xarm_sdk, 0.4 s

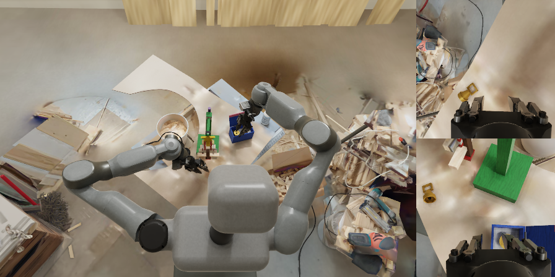R 552 -122 104, -13 26 -96, 93 36 -3, 36. L 342 61 81, -6 -50 -86, 1 86 -51, 44. Camera -119 35 1295, 47 0 -88, 0 -100 -1
right.set_servo_cartesian([552.3, -121.8, 104.4, -178.4, -16.7, 110.5])
right.set_gripper_position(345)
left.set_servo_cartesian([341.9, 61.3, 81.0, -149.5, -2.8, 177.6])
left.set_gripper_position(423)

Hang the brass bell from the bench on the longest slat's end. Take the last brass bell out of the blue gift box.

right.set_servo_cartesian([585.7, -120.0, 105.2, -181.1, -8.8, 107.8])
right.set_gripper_position(335)
left.set_servo_cartesian([331.2, -0.3, 63.5, -164.4, 17.9, 152.3])
left.set_gripper_position(432)
